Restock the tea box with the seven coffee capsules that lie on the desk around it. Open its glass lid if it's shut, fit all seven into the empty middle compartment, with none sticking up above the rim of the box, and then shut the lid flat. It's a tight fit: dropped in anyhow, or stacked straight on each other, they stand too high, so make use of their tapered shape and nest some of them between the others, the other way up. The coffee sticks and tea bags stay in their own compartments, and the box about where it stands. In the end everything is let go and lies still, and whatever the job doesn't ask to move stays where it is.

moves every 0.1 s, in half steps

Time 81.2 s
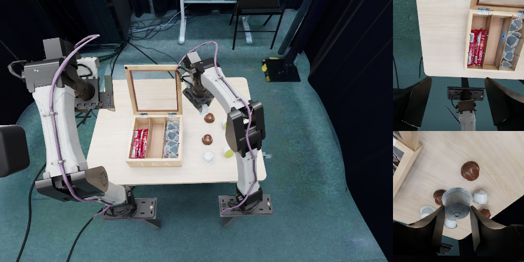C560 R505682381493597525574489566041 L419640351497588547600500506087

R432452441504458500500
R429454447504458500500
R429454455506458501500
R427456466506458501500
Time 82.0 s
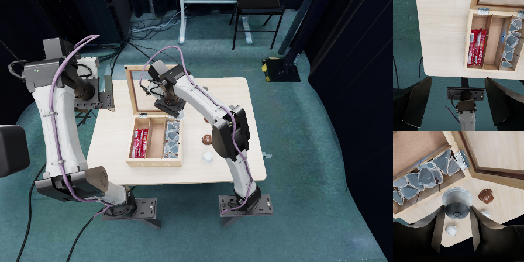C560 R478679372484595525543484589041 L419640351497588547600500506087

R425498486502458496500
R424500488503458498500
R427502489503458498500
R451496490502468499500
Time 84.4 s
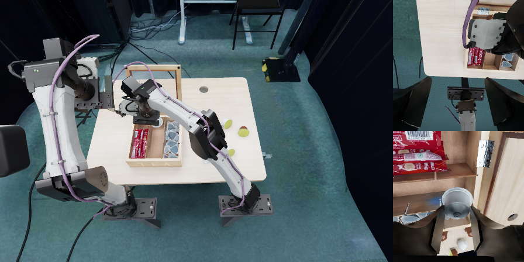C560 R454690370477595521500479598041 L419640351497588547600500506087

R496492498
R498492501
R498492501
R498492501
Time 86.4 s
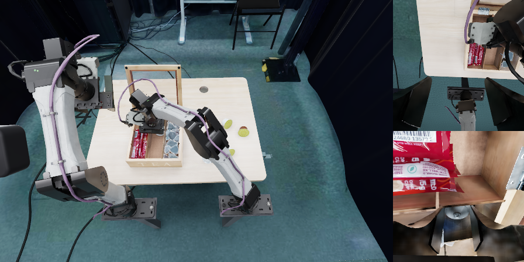C560 R455709370476595518498481598041 L419640351497588547600500506087

R506508525508502505500
R508508521507502503500
R511510517504502502500
R511510517504504502500
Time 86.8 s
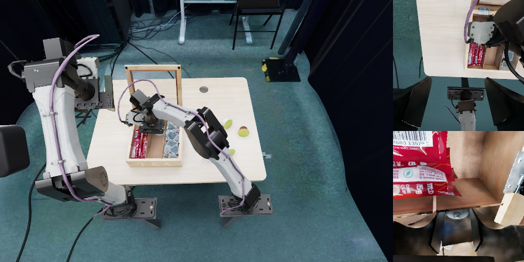C560 R455709371475595519498480598041 L419640351497588547600500506087

R511510517504504502500
R510510515
R511510514
R511510514
R511510514
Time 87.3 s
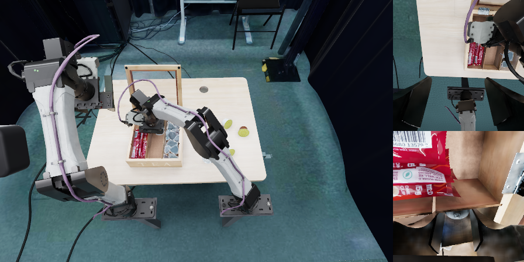C560 R454709371474595519498479598041 L419640351497588547600500506087

R511510514
R511510514
R508508516503504501514
R505508516502502499508
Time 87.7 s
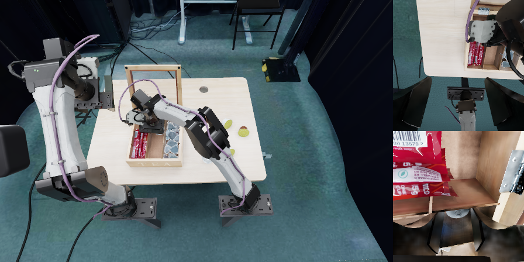C560 R455710372473594520499479598047 L419640351497588547600500506087

R505508511
R501506506
R502492503
R501478502
R501452494
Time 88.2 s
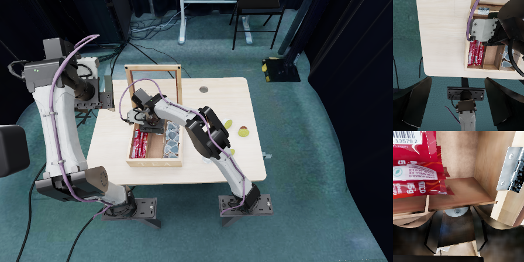C560 R455709373473594521499478598049 L419640351497588547600500506087

R501426490
R503408479
R507396470
R522392467497492495500
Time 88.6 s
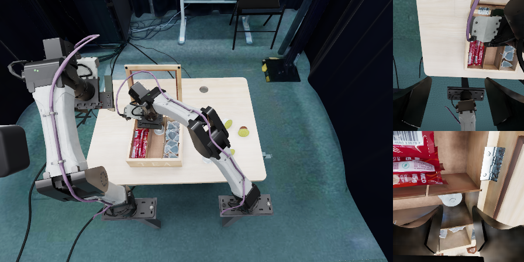C560 R454700373472594521499478598048 L419640351497588547600500506087

R532388461496482498500
R554400450493474500500
R570414442491468501500
R582444435489466502504
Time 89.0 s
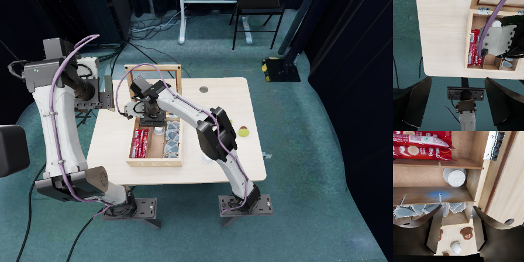C560 R461690369471594517489479597049 L419640351497588547600500506087

R587470436487466501500
R581488437487464501505
R570492442488462503500
R563494446490462506500
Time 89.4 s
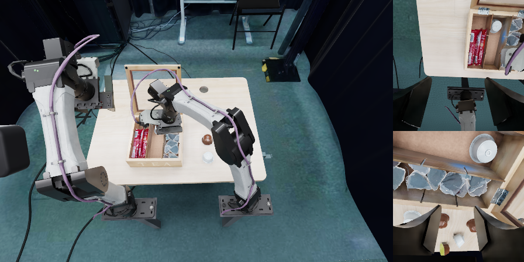C560 R476692360474596505475488596054 L419640351497588547600500506087

R561494447492462510500
R560496448492462510500
R558498450492462510500
R555502452492462510505
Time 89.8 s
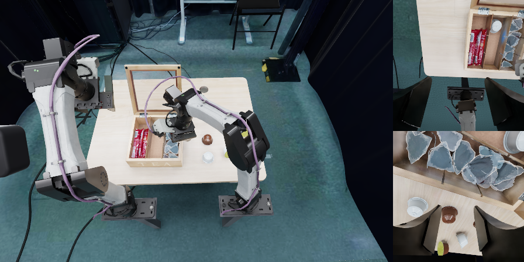C560 R488695354473596495460493592055 L419640351497588547600500506087

R557508448492462510505
R558510450491462508505
R557510448491460508500
R535498462494470509500
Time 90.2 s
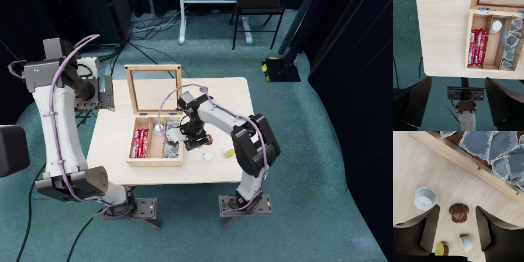C560 R498700348474596487447497585060 L419640351497588547600500506087

R532498461493472507500
R531498459493474507500
R538502455490476504500
R528496461492482505500
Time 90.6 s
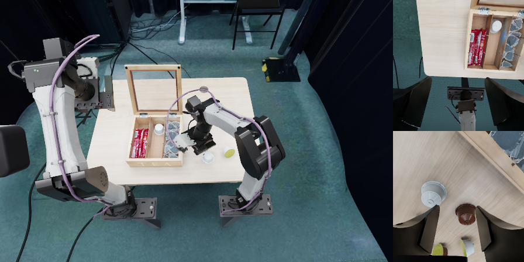C560 R504703345475595483438498578060 L419640351497588547600500506087

R521492466493484504500
R520492464490486504500
R522492463490486504500
R520492464490488504500
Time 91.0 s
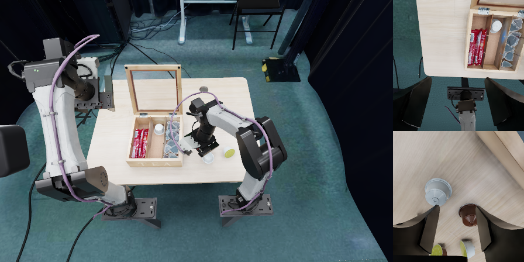C560 R507705344476595481433498574060 L419640351497588547600500506087

R519490462489490502500
R517490463489490502500
R517490463489492502500
R519490462489492502500
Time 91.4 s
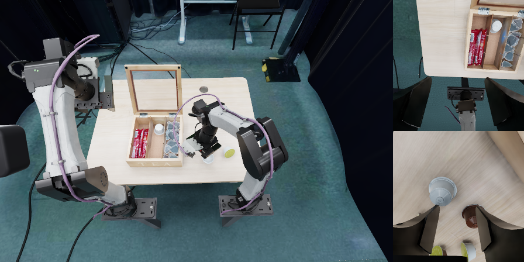C560 R509707343477595479430499572060 L419640351497588547600500506087

R514486465491494501500
R509484469491496501500
R507482470491498501500
R507484470491498501500
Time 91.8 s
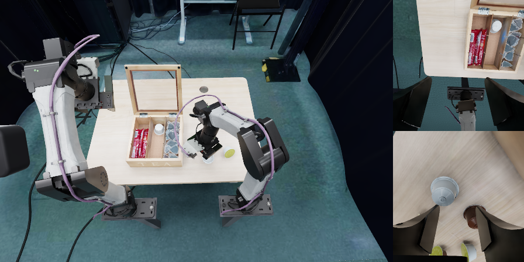C560 R510707342477595479429499571060 L419640351497588547600500506087

R507484470491498501500
R507484470491498501500
R505484471491498501500
R506490472490500499500
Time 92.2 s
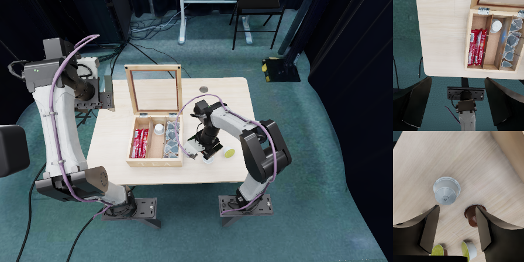C560 R510705341476595479429498570060 L419640351497588547600500506087

R505496478490500499500
R503500486492500498500
R503502493
hold
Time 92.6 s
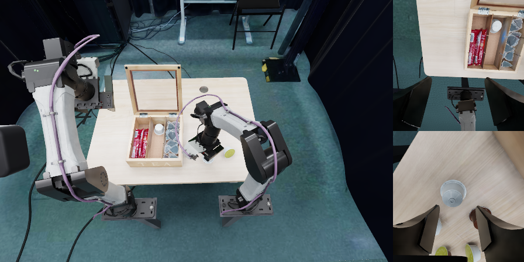C560 R511704338477594475429501570060 L419640351497588547600500506087

hold
R499502503
R499502503
R498502504
R498502504
R498502504
R499502503
R499502503
R499502503
R503516493
R508532483
R507542484
R501540494
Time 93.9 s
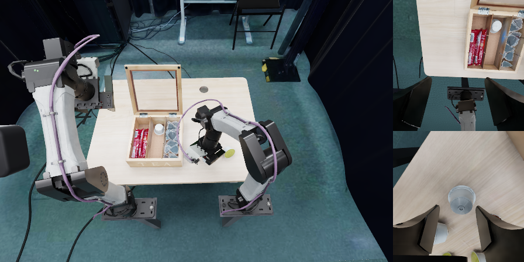C560 R513709334479593471429505570060 L419640351497588547600500506087

R493530511509500504500
R491528513509500504500
R494524509507500503500
R494516509507500503500
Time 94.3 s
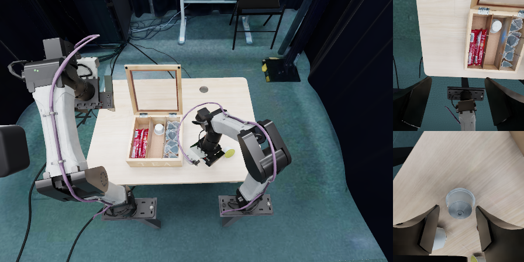C560 R512711335478594473429503570060 L419640351497588547600500506087

R495510508506500501494
R497508507504500502494
R496508505503500501487
R496508505503500501487
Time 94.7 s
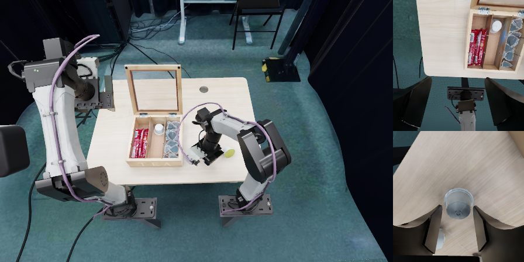C560 R512712336477594474429502570048 L419640351497588547600500506087

R497506502503500501487
R499504503503502501487
R501502502502502499487
R501500502502502499487
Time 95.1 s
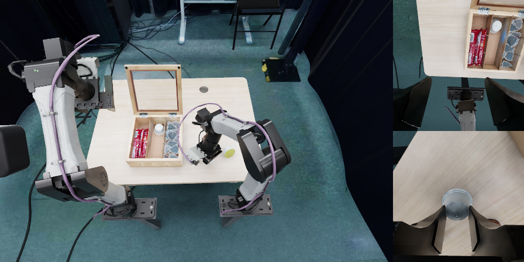C560 R512712336477594475429501570035 L419640351497588547600500506087

R501476502502500499487
R501454502502500499494
R492428503499510498494
R485406502498518497494
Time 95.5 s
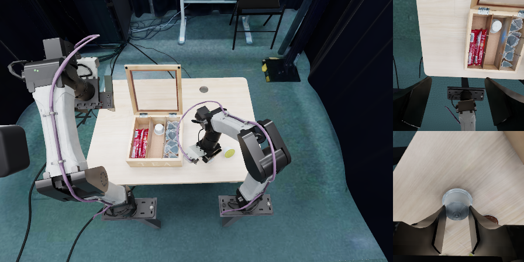C560 R511709337476594475430501572035 L419640351497588547600500506087

R470400497495526496504
R459406488491530494500
R449420482487532491500
R443430481485534491500
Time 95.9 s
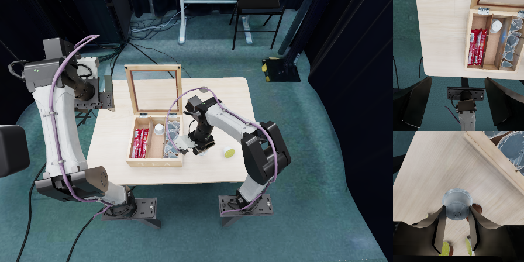C560 R502697340474594480439500579035 L419640351497588547600500506087

R438446480482536490500
R436458481480538491500
R432464481480538491500
R429466485481538493500
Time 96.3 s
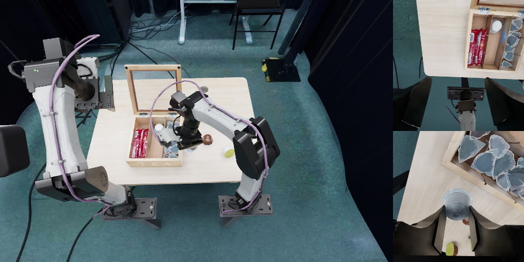C560 R491691340474594479452506588035 L419640351497588547600500506087

R426468487484538493500
R423472487484538493500
R423474487482538494500
R422476488482536494500
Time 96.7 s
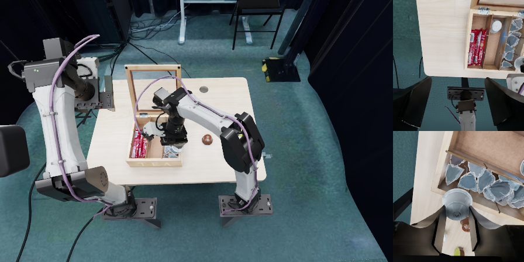C560 R478689340472594479467511594035 L419640351497588547600500506087

R423480489482536494500
R422482488482536494500
R448486485486528497500
R455488485488526496500
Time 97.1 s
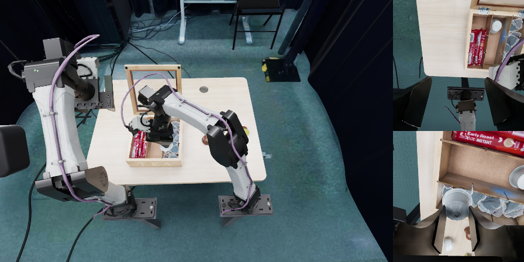C560 R466688341470593479481516597035 L419640351497588547600500506087

R458490486488524496500
R448490492490522499500
R463492490492516498500
R472494489492512498500
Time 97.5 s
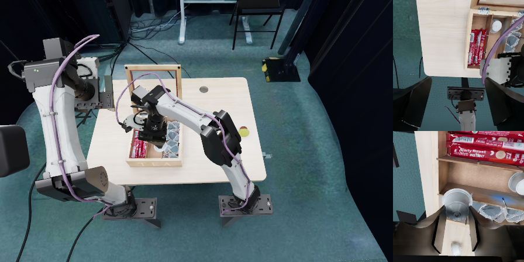C560 R460689341469593480491519598035 L419640351497588547600500506087

R473492491493512500500
R471494492493510500500
R472494489493510500500
R473494491493508500500
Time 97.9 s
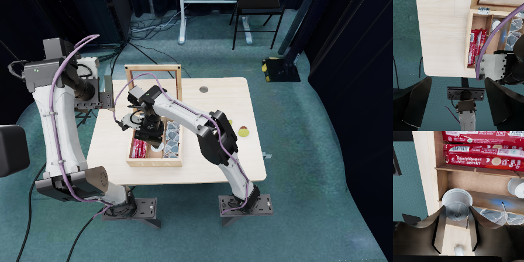C560 R457689341468593480496520598035 L419640351497588547600500506087

R475494490493508500500
R476494492494506501500
R479494489494506499500
R484492489
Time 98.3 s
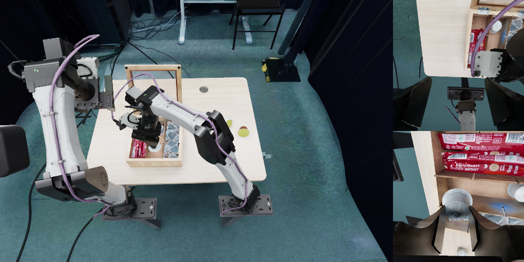C560 R454690341467592480499521598035 L419640351497588547600500506087

R488490489
R494490490
R495490492
R495490492
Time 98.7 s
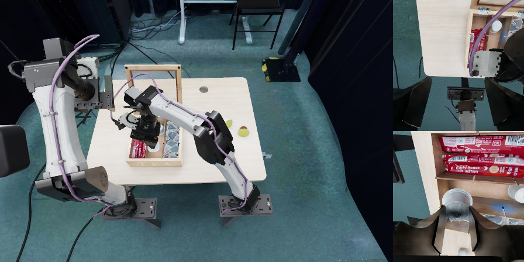C560 R454690341467592480500522598035 L419640351497588547600500506087

R495492492
R497494492
R500496493
R500498496
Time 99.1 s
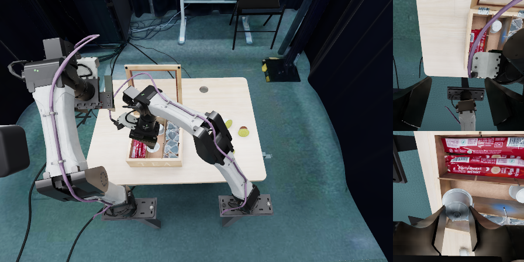C560 R453689340468592479500522597035 L419640351497588547600500506087

hold
hold
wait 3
R502512499500500507500
R505526497499502513500
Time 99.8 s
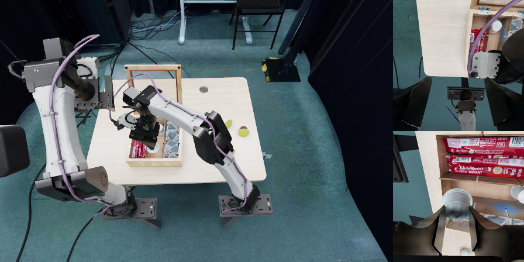C560 R454691339469592477500525597035 L419640351497588547600500506087

R499550494500502512500
R483546499505502516500
R472538501512502519500
R473540495511502517500
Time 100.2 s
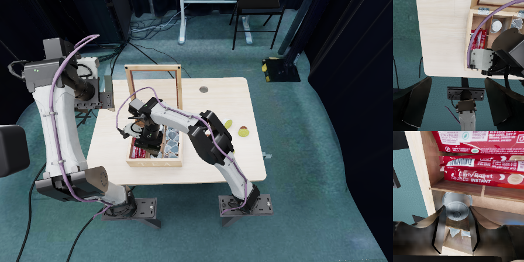C560 R455704337469592474501528596035 L419640351497588547600500506087

R476530496511502517500
R478516495510500515500
R482502494506500513500
R485494495505500511500
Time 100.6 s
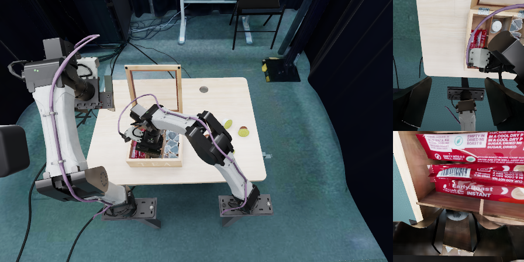C560 R454710337467591476502526597035 L419640351497588547600500506087

R490494495505500511500
R491496494504498510500
R491498494504498510500
R493500493503498508500
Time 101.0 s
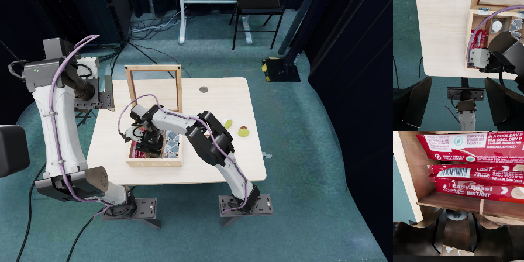C560 R454710337466591477502525597035 L419640351497588547600500506087

R494500494503498508500
R494500494503498508500
R492500495503498508500
R492500495503498508500
R494500494503498508500
R491500494503498508500
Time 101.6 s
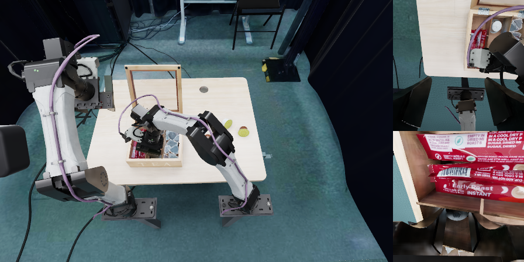C560 R454710337465591478501524597035 L419640351497588547600500506087

R495500492501498506514
R496498490500498504513
R499496491499498503510
R503490493
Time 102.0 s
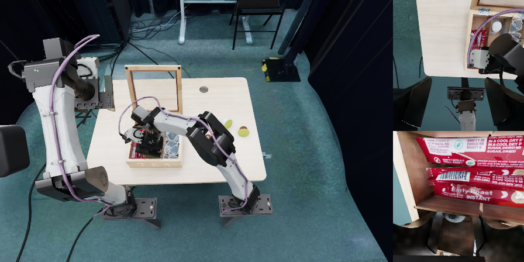C560 R452711337463590478500523597047 L419640351497588547600500506087

R503474493
R504460495
R504432502
R504404507
R505386516
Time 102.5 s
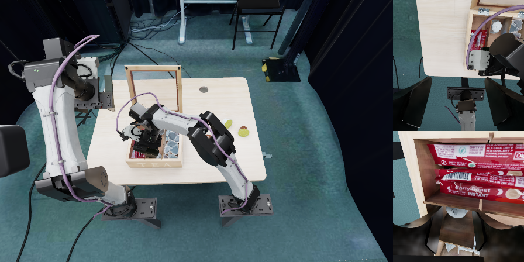C560 R451705337461590478500524597048 L419640351497588547600500506087

R513384520
R543400527503510501500
R570420532504516502500
R594440540506524506500
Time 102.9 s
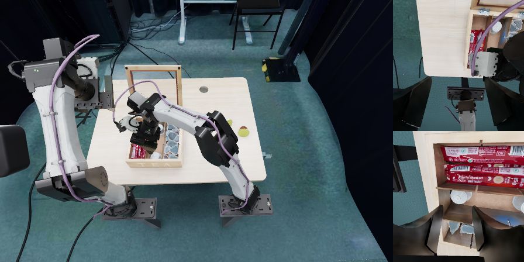C560 R453694339459589479502524597048 L419640351497588547600500506087

R598444552509528511500
R589450560511528514500
R575456567516528518500
R570462570518528517505
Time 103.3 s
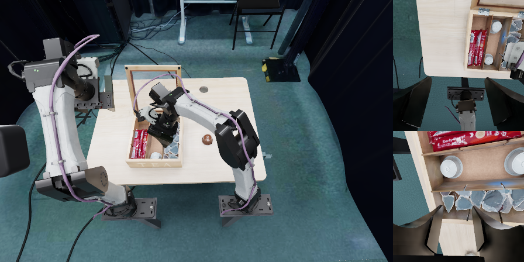C560 R468690345453587486515523596049 L419640351497588547600500506087

R571464571520526516505
R568464575520526513500
R569464577520526513500
R571468576520526509500
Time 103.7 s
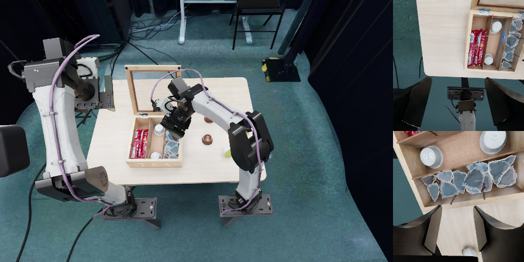C560 R479688353448585497527520594052 L419640351497588547600500506087

R573470575519524507500
R574474577519522504500
R577476577519522500500
R577478577520520497505
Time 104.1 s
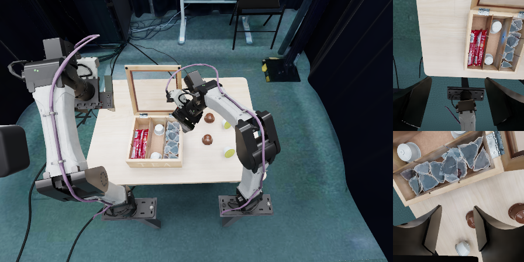C560 R489688362447585506539518590053 L419640351497588547600500506087

R576480580517520494505
R576484584517520489505
R578488591518522487500
R578500595513522480500
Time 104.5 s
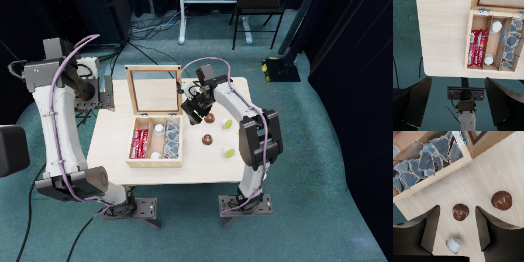C560 R498686372448584515548514587059 L419640351497588547600500506087

R581514591508524476500
R580526589505524473500
R581530584501524471500
R565520563501520476500
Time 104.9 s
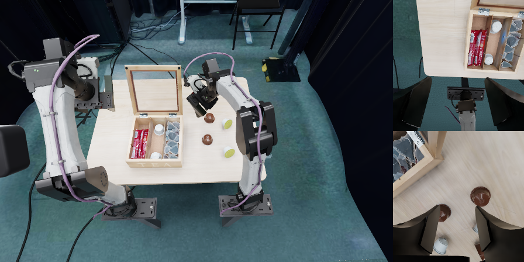C560 R505690384456588520557509582059 L419640351497588547600500506087

R559526553501520476500
R554530542500520477500
R553532547500520477500
R549524540499518479500
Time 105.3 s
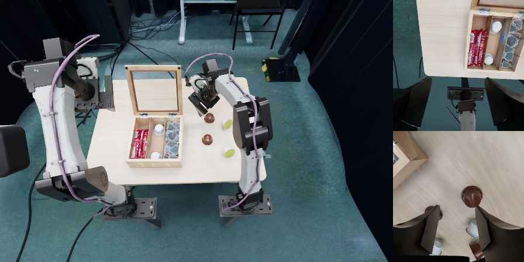C560 R507696388463591520561507579059 L419640351497588547600500506087

R546520535500518481505
R542516530501518483505
R540518529501518483500
R537520529501516483500
